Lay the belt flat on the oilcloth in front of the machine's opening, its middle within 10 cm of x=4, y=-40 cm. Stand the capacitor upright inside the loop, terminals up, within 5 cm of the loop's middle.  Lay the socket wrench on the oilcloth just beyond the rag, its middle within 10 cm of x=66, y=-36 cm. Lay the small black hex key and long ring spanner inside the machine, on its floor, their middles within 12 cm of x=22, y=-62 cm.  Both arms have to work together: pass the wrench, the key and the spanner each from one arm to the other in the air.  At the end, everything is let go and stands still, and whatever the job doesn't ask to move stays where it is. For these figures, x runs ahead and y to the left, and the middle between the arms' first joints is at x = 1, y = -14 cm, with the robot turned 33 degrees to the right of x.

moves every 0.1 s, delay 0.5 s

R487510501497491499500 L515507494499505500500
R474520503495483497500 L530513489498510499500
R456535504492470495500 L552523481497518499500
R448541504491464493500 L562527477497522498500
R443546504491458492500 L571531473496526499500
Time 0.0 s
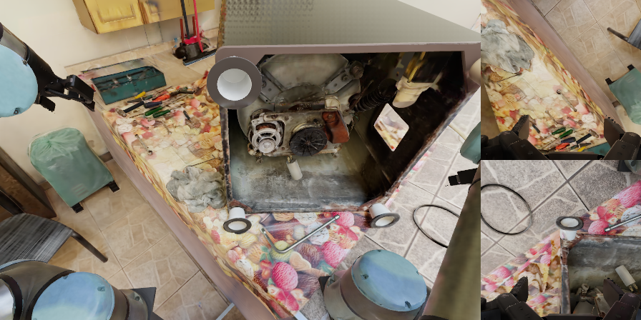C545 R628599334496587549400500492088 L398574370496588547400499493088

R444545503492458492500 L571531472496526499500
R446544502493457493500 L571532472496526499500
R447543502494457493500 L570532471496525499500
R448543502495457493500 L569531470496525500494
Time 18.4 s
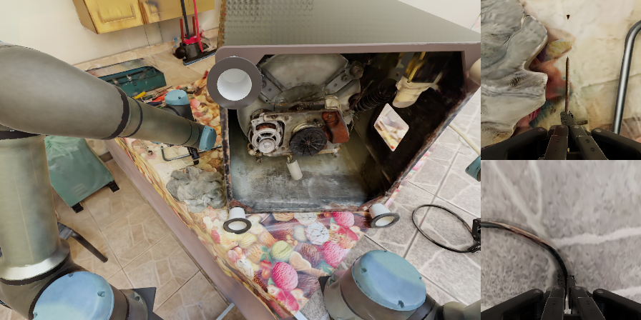C545 R684676325480598494532500405005 L449672419506600503456500590001

L495513496
L497507498
hold
hold
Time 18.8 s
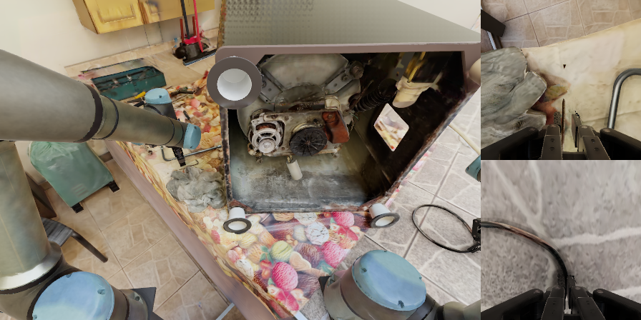C545 R684676325480598494532500405005 L434671413506600503455500589016

hold
hold
L500503500
L501507500
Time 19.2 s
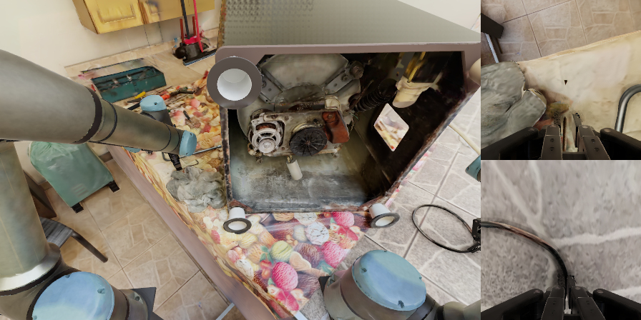C545 R684676325480598494532500405005 L433675412506600503455500589016

L501506500
L501503499
L500501499
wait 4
L500501500
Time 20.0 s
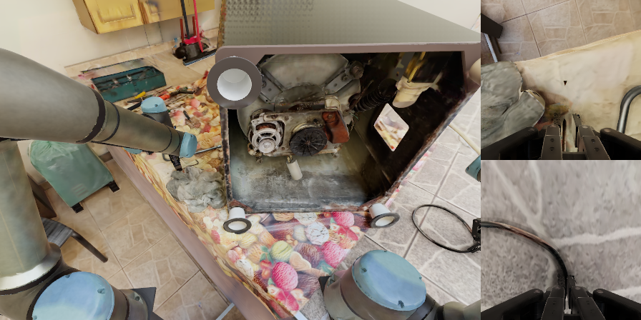C545 R684676325480598494532500405005 L433676412506600503455500589016

hold
hold
L501500500500500500484
L501500500500500500484
L500500500500500500485
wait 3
R500492500
R500484500
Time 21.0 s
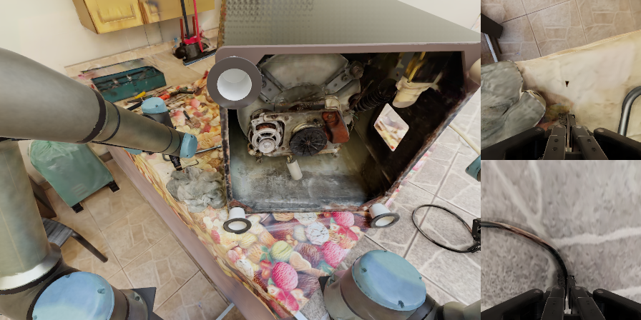C545 R684676325480598494532500405005 L433677412506600503455500589005

R494466496501499501496
R488453492503497502496
R471445483506492504496
R460446476507488506496
R444456474505483506496
R437464477503481505496
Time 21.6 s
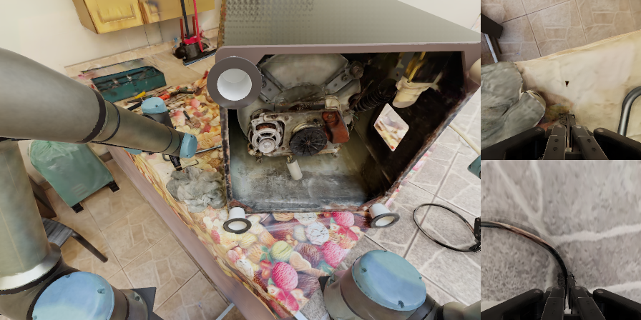C545 R683671324480598493532500405005 L433677412506600503455500589004

R429478485500479501496
R426485490499478499496
R424492499498479497496
R424493503499480498496
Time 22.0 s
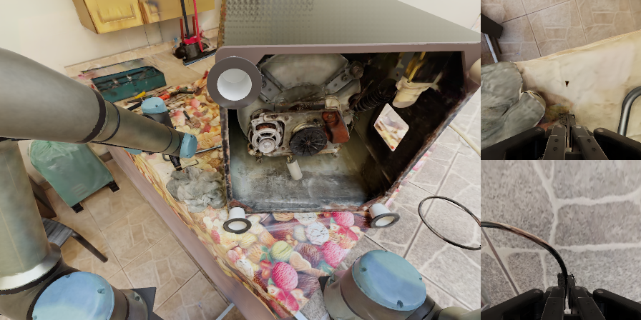C545 R669652317474596497545510411005 L433677412506600503455500589004

R425496510500481498496
R426498514501482499496
R428504518501483500496 L501492500
R430509519500484500496 L501483500
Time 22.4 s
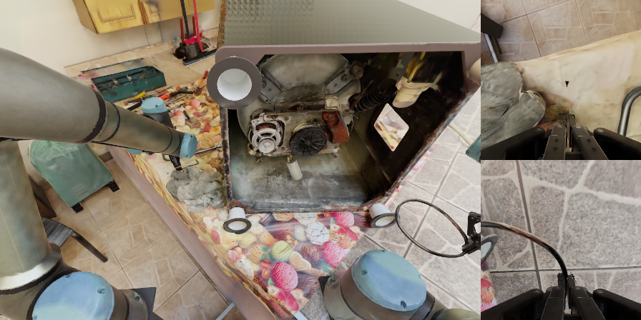C545 R642646312475596489567509426005 L433677412506600503455500589004

R435516518499484500496 L503465495
R439519517499485499496 L506454490501502500496
R444523515499487498496 L510450479502503501496
R445524513500488497496 L513455472502504501496
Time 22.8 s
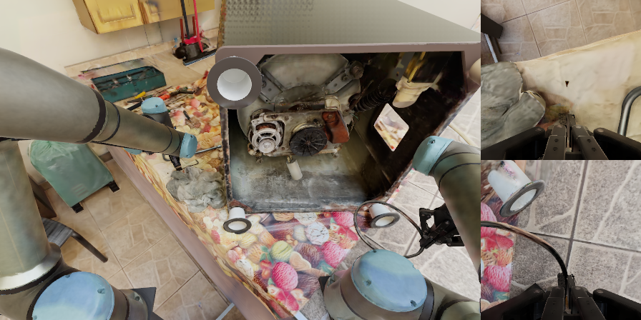C545 R615645317480597484582508444005 L433676411506600503455500589004

R446527511501488496496 L517463463502504501496
R446529510502488496496 L519468461502504500496
R453533508502489496496 L521476456502504500496
R459536506502491496496 L522482453501503499496
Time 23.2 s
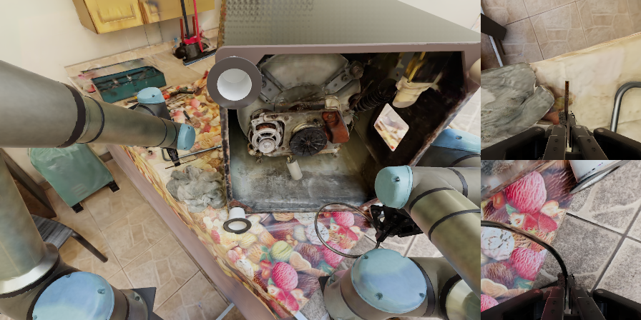C545 R592652323484597479592507461005 L434662408506600503457499590004

R476533503501495497496 L522489450500502498496
R488528502 L522492450500502497496
R499519501 L520494449500502497496
R500514500 L518495448500502497496
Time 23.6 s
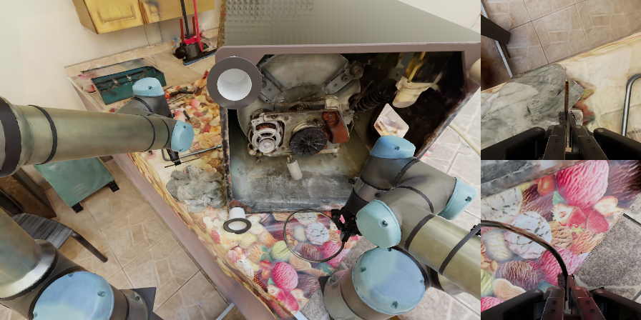C545 R572662327492597479597502475005 L441650394505600506461497592004

R500506500 L515496447499502496496
R500502500 L514496446499503496496
R500500500500499500530 L514496446499504496496
R500500500500499500530 L514495446499504497496
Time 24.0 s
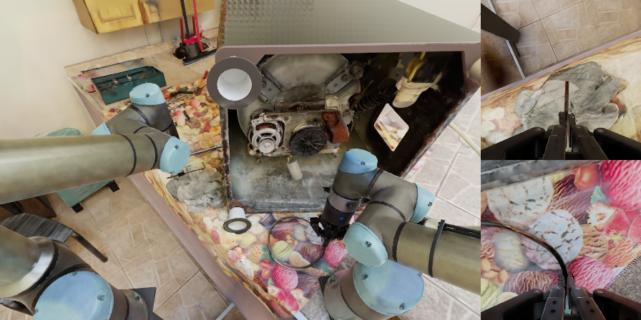C545 R566673328496598480598500479005 L449647375508600506464498593004

R499500500500499500530 L518495448499503496496
R500499501500500500517 L522495450499503496496
R497485501500502500500 L531495455499502495496
R495471501500504500500 L537495460499502496496
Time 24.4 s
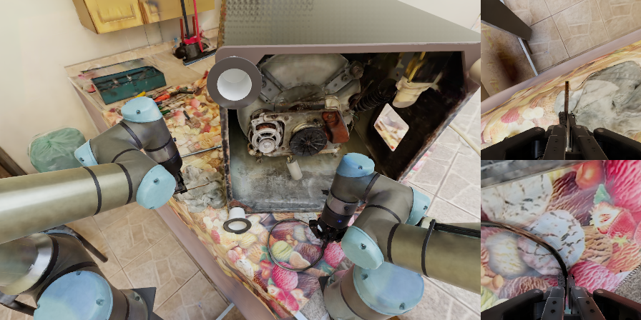C545 R566675327496598480598500480005 L454646356513599504467500595004

R478455502500517500500 L545494469499501495496
R464449502499528500500 L549494475500501496496
R452443503498538501509 L552494483501500496496
R450442502497540502509 L554494487502499496496
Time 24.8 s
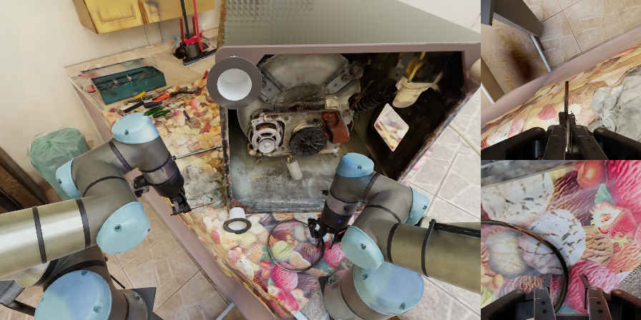C545 R566674327496598479598500480035 L462644338518598503471503596004

R450440503497540503518 L554493492503498496496
R451439502498540504510 L555493494503498496496
R457444503498536504518 L555492496504499497496
R462450502498532504510 L555493497504499497496
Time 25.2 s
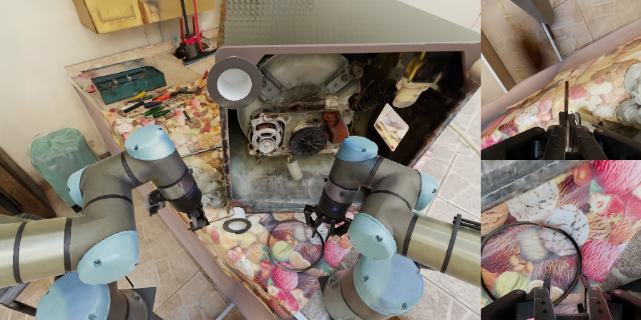C545 R555656328490598481587499451035 L479642328523597502473504596004

R472463502498523503513 L545494497503499498496
R478472501499518503500 L536495498
R489487501499509501500 L519497499
R495494500500504501500 L509498499
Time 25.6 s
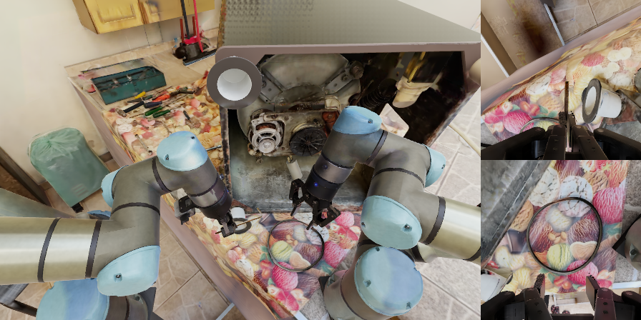C545 R537634329477596486552501415053 L499640326527596506471502596004

hold
hold
hold
hold
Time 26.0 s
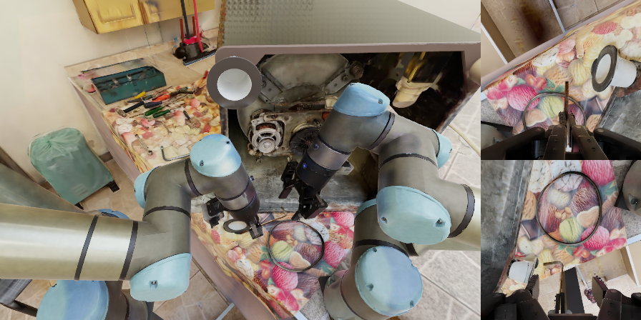C545 R529624330471595491531500405065 L512638325529595509470500595004

R496512499500499500480
R493524498500499500480
R491531497500500500460
R491529497500500500476
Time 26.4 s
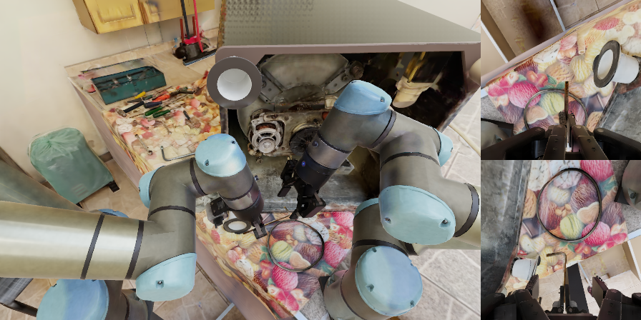C545 R528623330470595491529500404066 L513638325529595509470500595004

R493522498500500500478
R495516498500500500494
R498507499500500500475
R499503499500500500477
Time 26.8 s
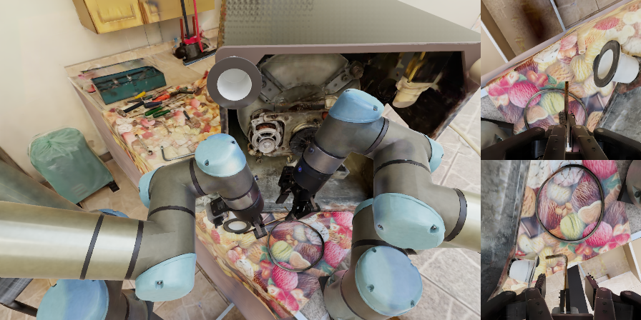C545 R526629329470595491530500405045 L513638325529595509470500595004

R500500500500500500477
R500500500500500500487
R500500500500500500495
R500500500500500500495
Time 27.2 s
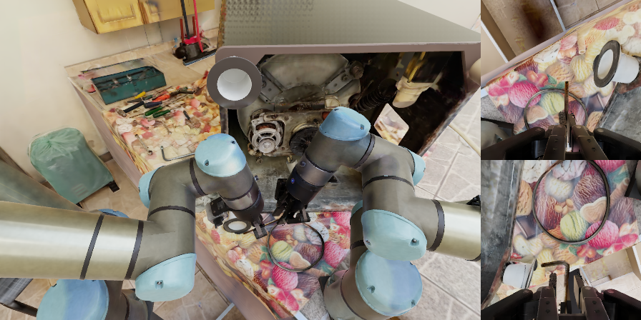C545 R524636328470595491530500404023 L513638325529595509470500595004

R500500500500500500495
hold
L500500500500500500538
L500500500500500500538
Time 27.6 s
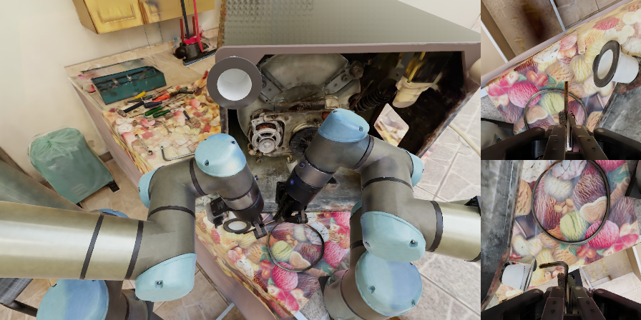C545 R524636328470595491530500405005 L513638325529595509470500595004

L494489500500501500538
L488477500500501500525
R512502505500502500495 L471476507501503500512
R524505511500503500495 L459485514502504500500
R526510519500512501495 L442498524503507501500
R518513524501520501495 L435503529503508502500
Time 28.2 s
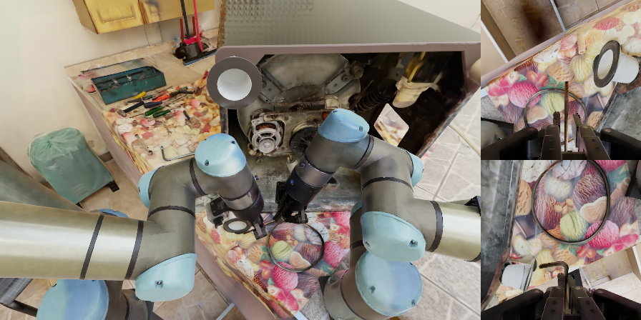C545 R524636328470595491530500405005 L513637325529595509470500595030

R509516532501532502495 L430509536503510503500
R506518538502537503495 L433510539502510504500
R505521541502541504496 L437511546501511505500
R506521542502541504496 L441511550500511506500
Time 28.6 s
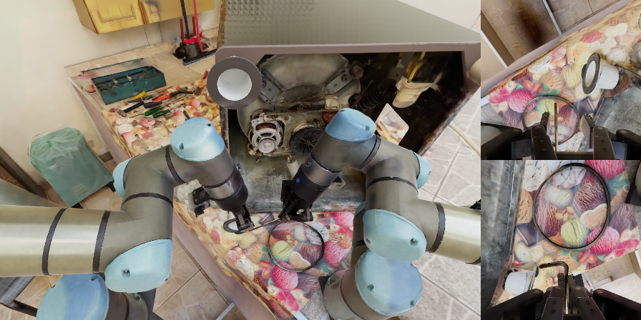C545 R529637331470595492527500404005 L502631328529595509474499597042

R506521542501541504496 L446510556500511507500
R506522543501541504496 L449510558500511508500
R506523542502541504496 L451510560499512508507
R507523542503541504496 L451511560499513507507
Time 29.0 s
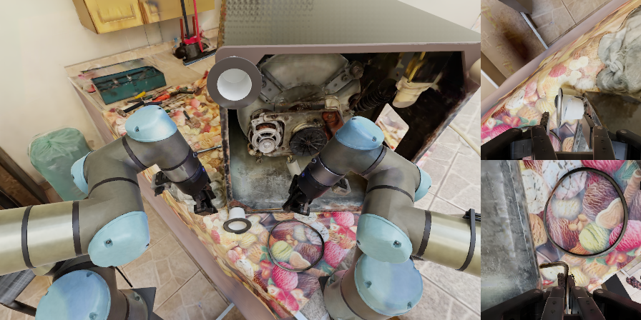C545 R533644345466594509481503402005 L474634343526596508488495599042

R507523541504540504496 L450511560499513506512
R508524541505540504496 L450511560500513505506
R508525539506540504496 L449511560500513505510
R508527538507539503496 L450511559499514505506
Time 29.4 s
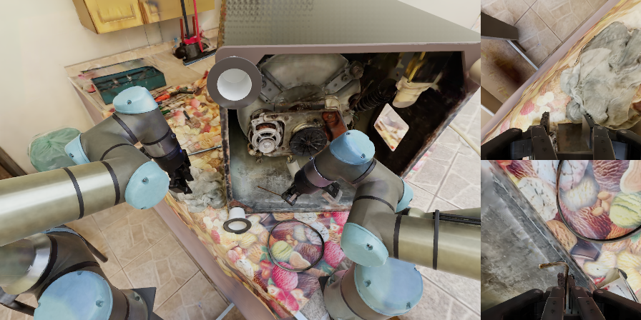C545 R535652361471592528434502425005 L455638363518598505503494600042

R505529529506529502496 L449512559499514504510
R503530521504518501496 L449512559500514504506
R501524510502507501496 L449512560500514504510
R501519505501503500496 L450512560500515504506
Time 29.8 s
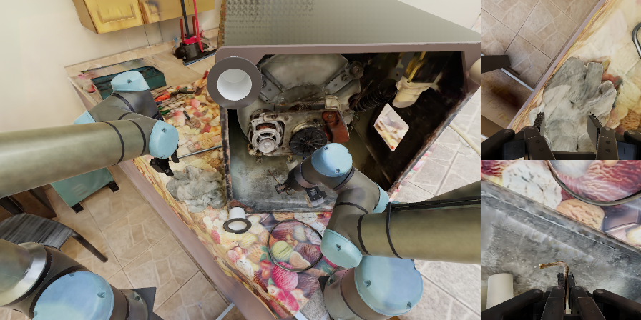C545 R538660376485588545405501468005 L437641385512599502521496598055

R500512502 L450513560500515503510
R500510502 L450513559500515503506
R500505501 L450512559500515503510
R501502500 L449513559500516503505
